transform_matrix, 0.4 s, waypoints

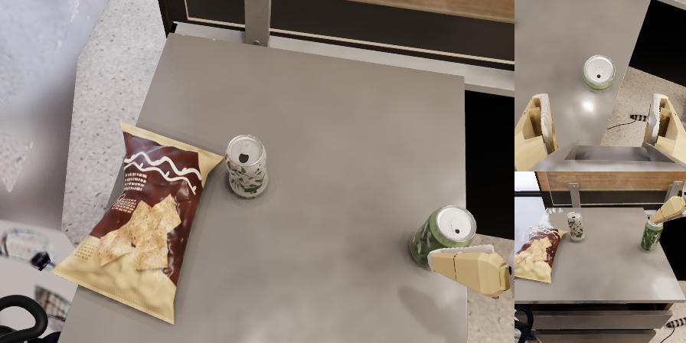R 551 -270 178, 54 13 -83, 30 -95 4, 121. Camera 319 -8 752, 46 5 -89, 13 -99 1
matrix: 0.790 0.296 0.536 0.551 0.266 -0.955 0.135 -0.270 0.552 0.036 -0.833 0.178; gripper: 0.121

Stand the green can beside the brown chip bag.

matrix: 0.804 0.203 0.559 0.577 0.171 -0.979 0.110 -0.273 0.570 0.008 -0.822 0.168; gripper: 0.119
